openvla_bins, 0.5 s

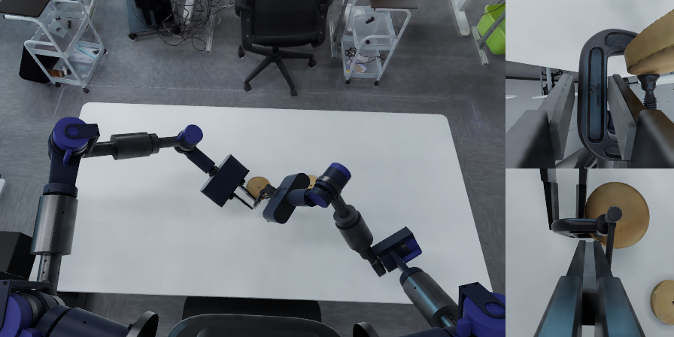R 50 97 1120, -36 9 93, 54 -79 29, 0. L -3 120 1190, 73 64 25, 58 -77 26, 23. Camera 1236, 1 -44 -90

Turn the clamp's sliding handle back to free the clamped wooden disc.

139 113 133 128 128 128 0 128 128 128 128 128 128 0
